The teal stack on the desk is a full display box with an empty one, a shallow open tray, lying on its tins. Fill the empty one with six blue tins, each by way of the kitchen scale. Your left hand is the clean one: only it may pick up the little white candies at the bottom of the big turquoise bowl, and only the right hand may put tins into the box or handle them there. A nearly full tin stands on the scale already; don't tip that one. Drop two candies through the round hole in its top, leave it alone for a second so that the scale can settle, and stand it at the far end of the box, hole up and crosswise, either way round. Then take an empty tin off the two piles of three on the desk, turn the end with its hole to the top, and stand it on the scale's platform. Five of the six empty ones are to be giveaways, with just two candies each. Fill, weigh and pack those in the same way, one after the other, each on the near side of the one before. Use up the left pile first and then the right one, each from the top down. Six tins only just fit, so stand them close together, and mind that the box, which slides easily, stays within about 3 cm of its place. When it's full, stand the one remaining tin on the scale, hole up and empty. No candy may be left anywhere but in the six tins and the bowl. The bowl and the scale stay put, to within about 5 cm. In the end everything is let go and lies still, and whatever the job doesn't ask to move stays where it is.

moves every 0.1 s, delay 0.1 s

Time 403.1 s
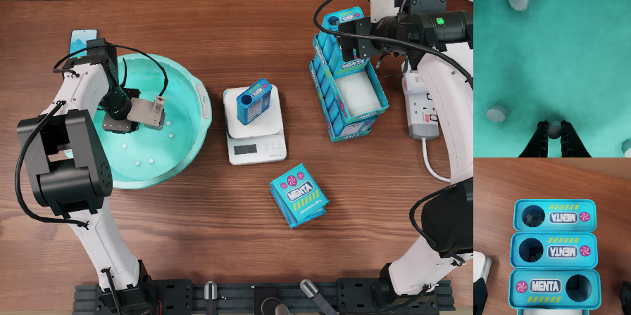C573 R559665370483580558596499529088 L437721342509599495486496401008

L514449511506498497494
L524438510507494496494
L534432512508491494494
L548431513509490493494
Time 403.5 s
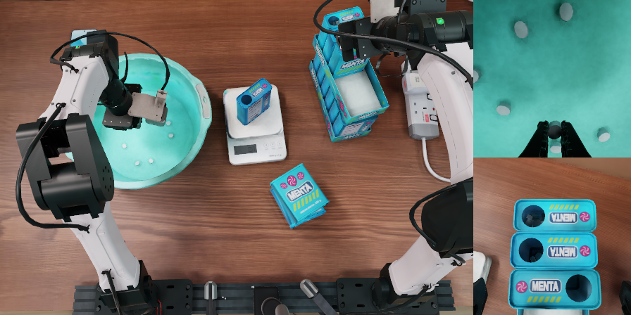C573 R559665370483580558596499529088 L443710341512599493488494401008

L555434512508489492494
L560439510507488492494
L561442508506487491494
L557452507505487492494
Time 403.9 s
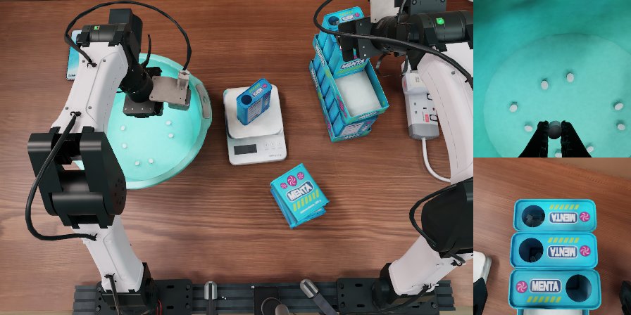C573 R559665370483580558596499529088 L461696342518598496494497400008

L552459506504487492494
L545466504503488493494
L544466503503489494494
L545466503503490494494
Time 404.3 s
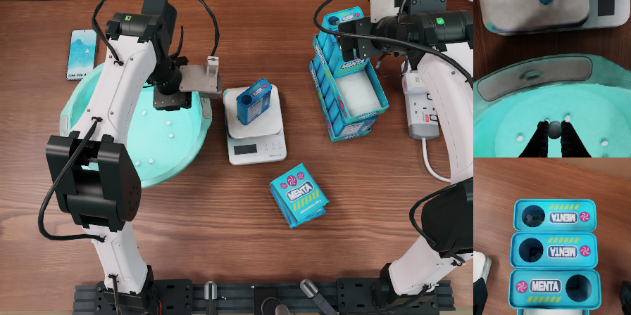C573 R559665370483580558596499529088 L476690343523597497503497400008

L547466504503490493494
L548471506503490492494
L547476507503490492494
L544482507502491492494
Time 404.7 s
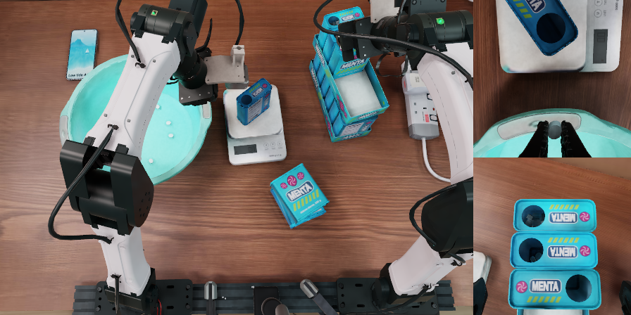C573 R559665370483580558596499529088 L490683343528596502509499400008

L537485507503492493494
L529493506501492494494
L522498504500492495494
L519503502499493496494
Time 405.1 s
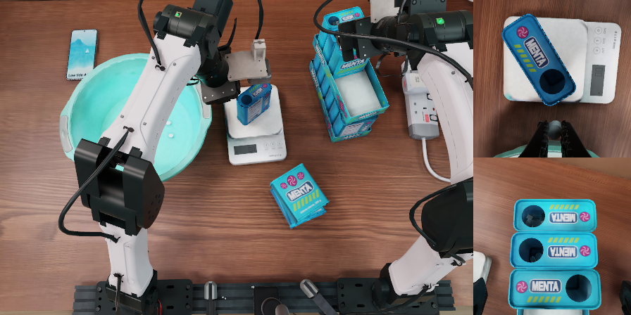C573 R559665370483580558596499529088 L499682345532595505515500401008

L516505499498494497494
L514507496496496498494
L510505496497497498494
L508505498499498498494
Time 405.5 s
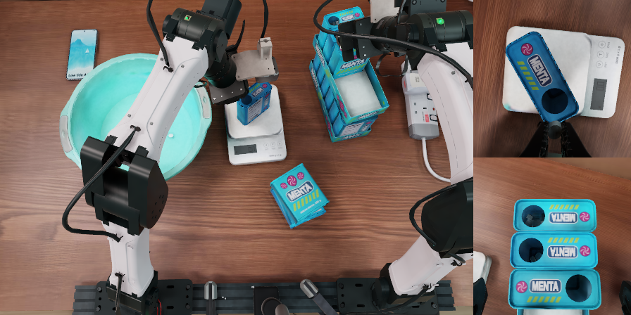C573 R559665370483580558596499529088 L502685345533594505519499402008

L507505499
L506505499500498500494
L506504500
L506503500
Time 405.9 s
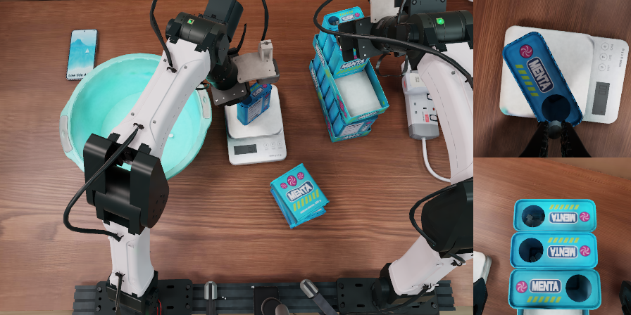C573 R559665370483580558596499529088 L502687346533594506520499402008

L505502499
L504501499
L504501499
L504500499
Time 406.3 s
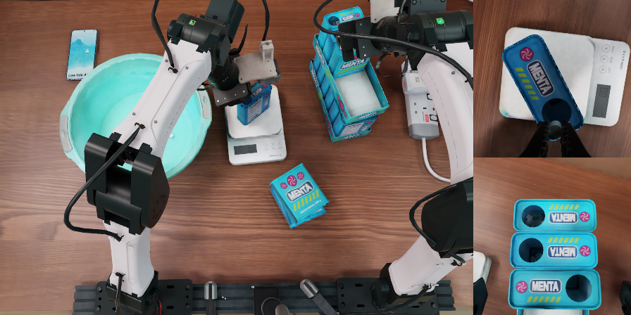C573 R559665370483580558596499529088 L503687346533594506520499402008

L504500499
L503500499
hold
hold
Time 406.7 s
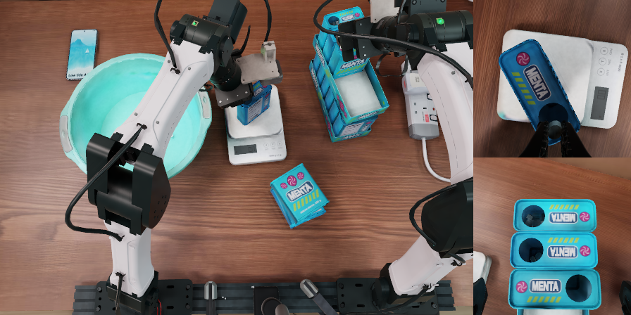C573 R559665370483580558596499529088 L504687346533594506521498402008

hold
hold
L500500500500500500516
L500499500500501500516
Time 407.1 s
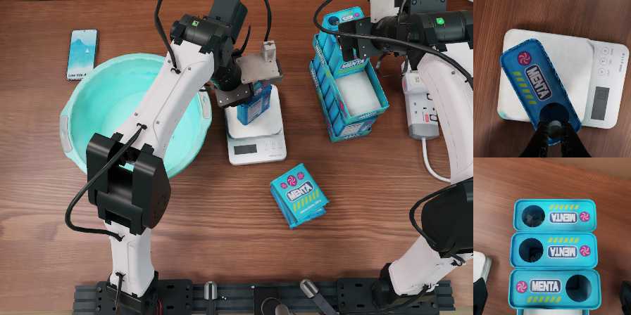C573 R559665370483580558596499529088 L504687346533594506521499402011

L500500500500501500511
hold
hold
hold
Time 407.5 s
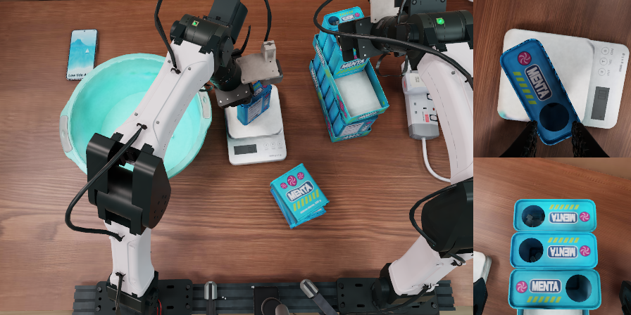C573 R559665370483580558596499529088 L504688346533594506521499402022

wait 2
L491479505503496500500
L482459511507492499500
L469461512507488499500
L459471510505484499500
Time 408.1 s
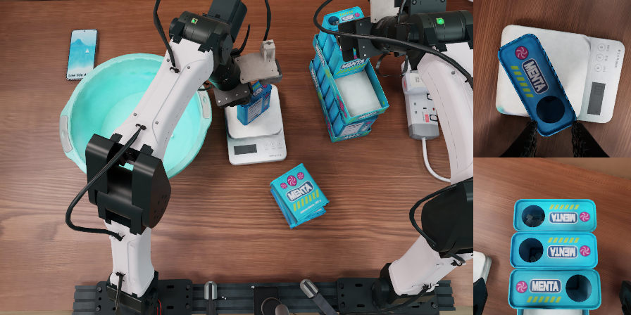C573 R559665370483580558596499529088 L502684346532594507523499403022

L463479505503486499500
L462487501502487500500
L460492500502487500500
L454494501503486499500
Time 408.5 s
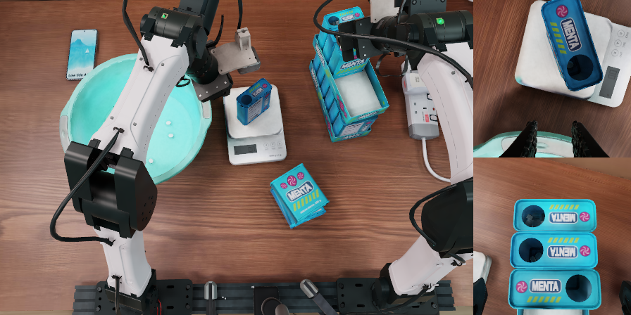C573 R559665370483580558596499529088 L490683347531595510535498407022

L450495503504486500500
L451496503505487500500
L453498502505489500500
L468495500504492500500
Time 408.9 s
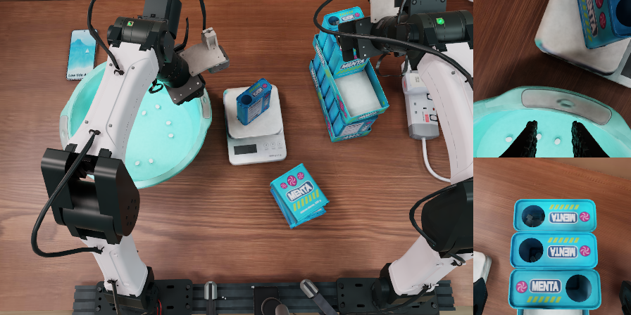C573 R559665370483580558596499529088 L475687349529595515548499412022

L468496500504492500500
L465498502504492500500
L458502501504490500500
L467498501504492500500
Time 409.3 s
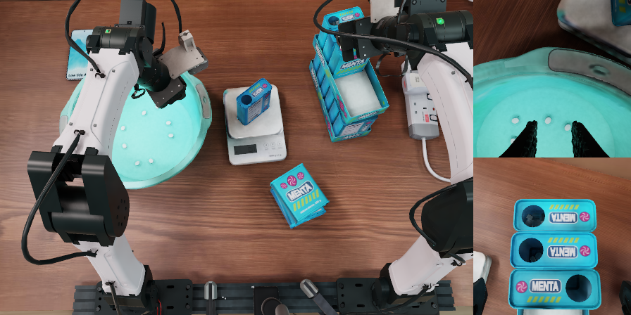C573 R559665370483580558596499529088 L465691350527595518556499417022

L470501499503492500500
L469504501503491500500
L463510501502489500500
L468506500502490500500
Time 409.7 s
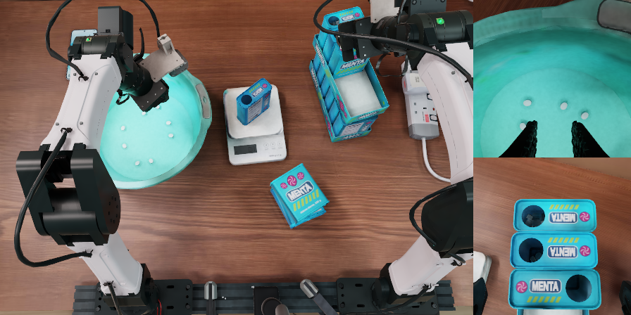C573 R559665370483580558596499529088 L456696350525595520563500423022

L470512500501490500500
L472518500500489500500
L470521500499488499500
L476519498498490499500
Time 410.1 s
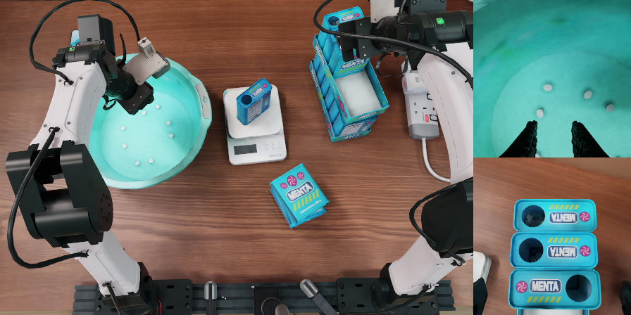C573 R559665370483580558596499529088 L447700351523594524570501429022

L483521498498491499500
L489519499499492499500
L491519498499492499500
L491517497498492499500
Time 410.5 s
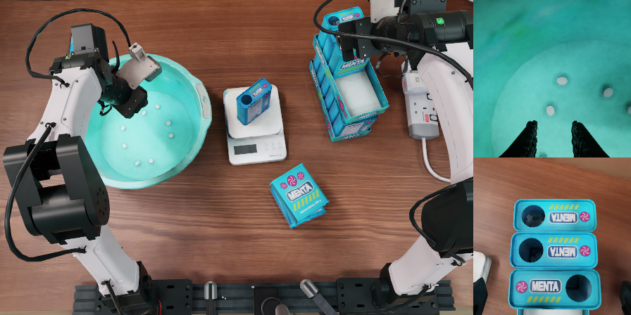C573 R559665370483580558596499529088 L444707352523594525574500433022

L492513497498493499500
L492511498499494499500
L493510498499495500500
L493511497499496500500
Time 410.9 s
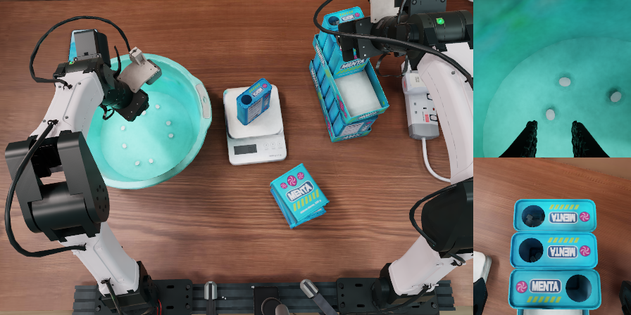C573 R559665370483580558596499529088 L444710352522594525576500435022

L493511497499496500500
L494511497499496500500
L494507497499496500500
L494505497499497500500
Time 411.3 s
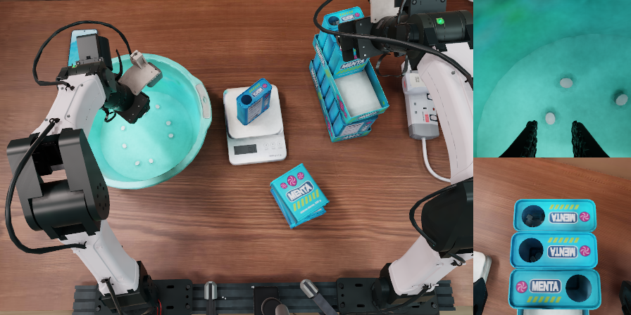C573 R559665370483580558596499529088 L444713352522594525576499436022

L494502498499497500500
L494502498500497500500
L494502499500497500500
L494502498499497500500
L494501498
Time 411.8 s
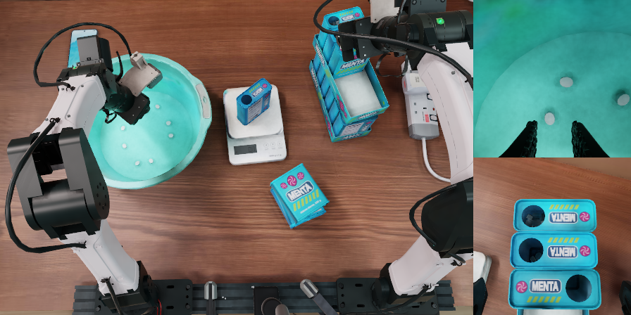C573 R559665370483580558596499529088 L443713352522594525577499436022

L496500499
L498500499
hold
hold
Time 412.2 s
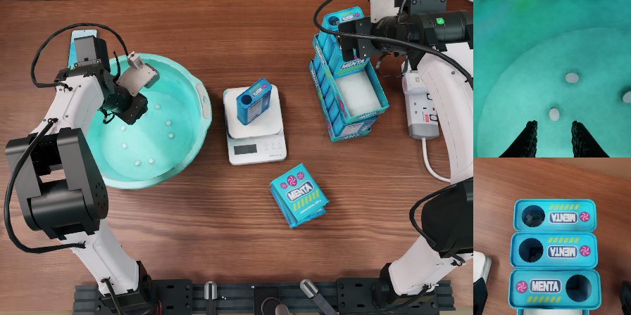C573 R559665370483580558596499529088 L442713351521594525578499438022

L500507499
L499512499
L499514499
L499513499
L500510500
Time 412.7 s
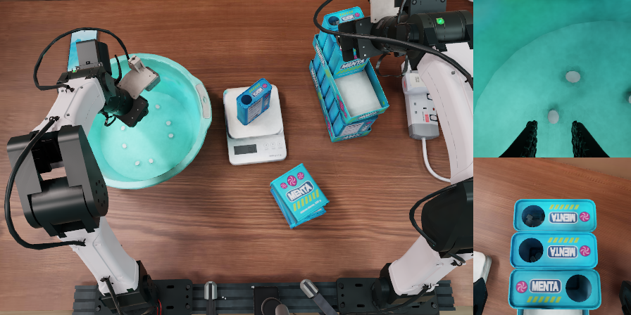C573 R559665370483580558596499529088 L442717351521595524578498438022

L500509501
L500509501
L500510501
L500510500
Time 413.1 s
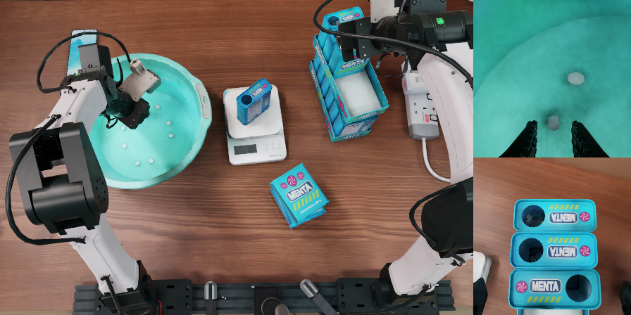C573 R559665370483580558596499529088 L442720351521594525578499438022

L500507500
L500504500
hold
hold
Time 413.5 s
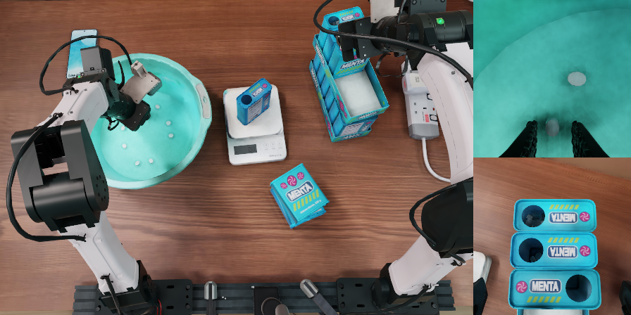C573 R559665370483580558596499529088 L442721351521595524578498438022

hold
hold
hold
L500500500501500500478
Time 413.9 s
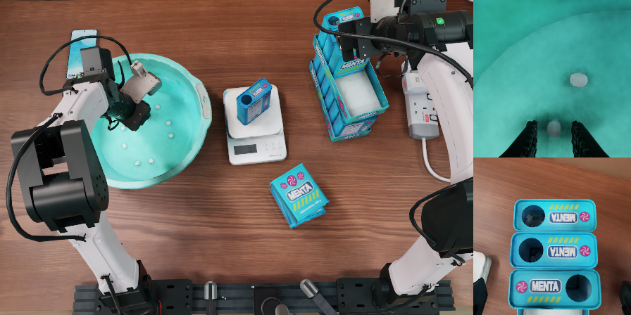C573 R559665370483580558596499529088 L442722351521594525578499438022

L500500500501500500478
L501500500500500500494
L501500500500500500494
L500500500500500500494
L506483507503501500494
L512467513506502500494
L512458510504502500494
